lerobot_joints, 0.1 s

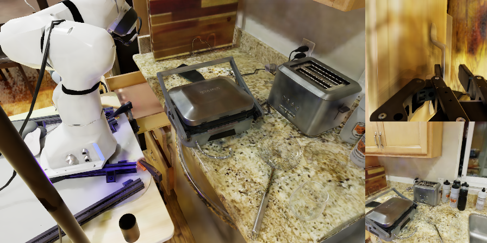R joints 51 80 42 -98 -91 104 62, 70 476 -134, 50 -27 -82, -85 1 -52, 26. Camera 38 -569 664, 31 67 -68, 91 -42 0
{"j1.pos": 51.4, "j2.pos": 80.1, "j3.pos": 41.9, "j4.pos": -98.5, "j5.pos": -90.9, "j6.pos": 104.0, "j7.pos": 61.7, "grip.pos": 30}

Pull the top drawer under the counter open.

{"j1.pos": 49.2, "j2.pos": 74.0, "j3.pos": 45.7, "j4.pos": -104.9, "j5.pos": -88.5, "j6.pos": 102.3, "j7.pos": 62.4, "grip.pos": 30}
